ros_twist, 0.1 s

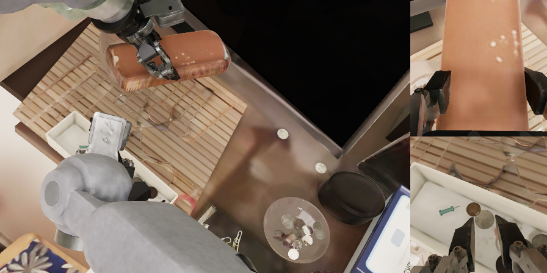R 605 155 22, 54 27 -80, 45 -89 1, 25. L 771 161 123, 50 -34 -80, -56 -83 0, 62. Camera 225 -63 820, 55 12 -83, 52 -82 23

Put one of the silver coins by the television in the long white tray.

right_twist: {linear: {x: -0.005, y: 0.006, z: -0.002}, angular: {x: 0.00, y: 0.00, z: 0.00}}
right_gripper: {position: 0.030}
left_twist: {linear: {x: 0.000, y: 0.000, z: 0.000}, angular: {x: 0.00, y: 0.00, z: 0.00}}
left_gripper: {position: 0.053}
